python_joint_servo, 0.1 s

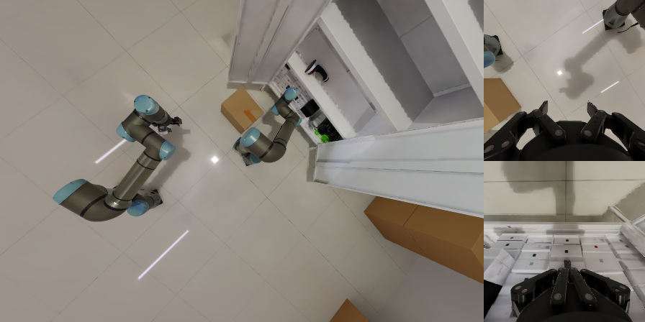R joints 29 -93 118 -157 -96 7, 369 -936 299, 22 -63 -75, 94 34 0, 0. L joints 29 -74 61 -78 -90 -47, 405 7 398, 0 0 -100, 24 97 0, 88. Camera 100 -156 1301, -8 -17 -98, -38 -90 19
right.servo_j([0.502, -1.629, 2.065, -2.742, -1.684, 0.124])
right.gripper.move(0.000)
left.servo_j([0.499, -1.285, 1.072, -1.368, -1.578, -0.820])
left.gripper.move(0.088)

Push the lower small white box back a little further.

right.servo_j([0.497, -1.634, 2.073, -2.747, -1.680, 0.119])
